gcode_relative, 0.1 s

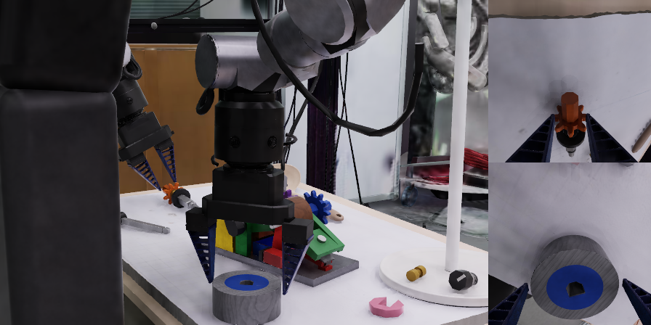R 160 -142 42, 0 0 -100, 63 -78 0, 103. L 273 417 43, 39 -17 -91, 92 2 39, 35. Camera -261 -909 385, 47 86 -21, 88 -48 0

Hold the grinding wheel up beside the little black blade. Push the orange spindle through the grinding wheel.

T1 G91 G1 X-0.5 Y-0.1 Z-1.4
T2 G91 G1 X0.3 Y-0.1 Z-1.9 A0.0 B0.0 C0.0 S35.8
